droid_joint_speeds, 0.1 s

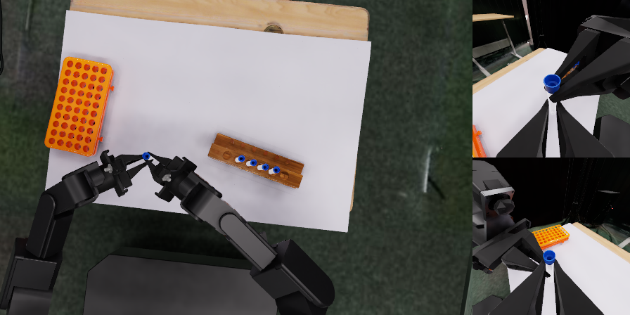R joints -40 18 49 -94 -44 7 37, 491 70 211, 49 81 -34, 86 -52 0, 12. L joints 25 -19 -15 91 43 -38 -48, 489 81 181, 50 -78 -38, -84 -54 1, 11. Camera 469 -128 1507, 4 1 -100, 12 -99 0

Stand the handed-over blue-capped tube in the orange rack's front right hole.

[0.00, 0.00, 0.00, 0.01, 0.00, 0.00, -0.01, 0.95, 0.02, 0.00, -0.01, 0.00, 0.03, 0.01, -0.06, 0.95]
